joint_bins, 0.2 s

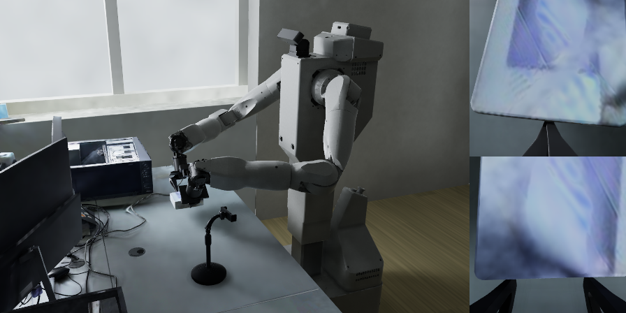R joints -51 -23 62 77 -4 -40 63, 635 73 61, 0 53 -85, 100 -3 -2, 60. L joints 40 43 -39 -79 -3 17 81, 652 235 83, 3 -54 -84, -100 -1 -3, 0. Torso joints -380. Base. Head 0 50. Camera 1032 1815 869, -31 -89 -34, -94 33 0

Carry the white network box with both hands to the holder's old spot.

126 139 130 118 129 128 126 170 130 135 126 134 133 120 129 0 128 128 128 128 128 128
